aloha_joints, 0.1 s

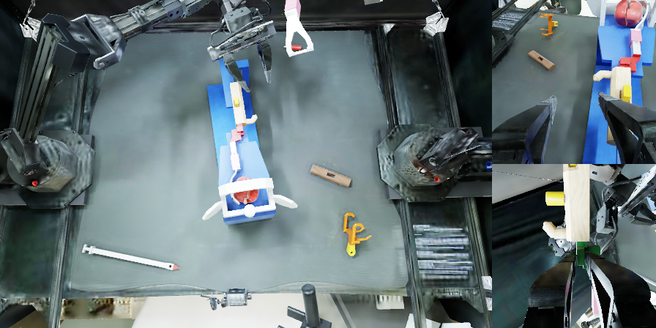R joints -47 -21 5 32 54 68, 212 -117 426, 24 83 -51, -36 -41 -84, 8. L joints 37 48 -39 -64 98 107, 155 -53 170, -84 -36 -41, -37 93 -7, 44. Camera -198 -18 812, 25 -1 -97, -2 -100 1
[0.652, 0.833, -0.681, -1.117, 1.708, 1.867, 0.73, -0.813, -0.367, 0.089, 0.560, 0.937, 1.188, 0.13]

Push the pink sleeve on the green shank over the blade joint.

[0.679, 0.827, -0.680, -1.166, 1.719, 1.863, 0.74, -0.813, -0.367, 0.089, 0.560, 0.937, 1.188, 0.00]
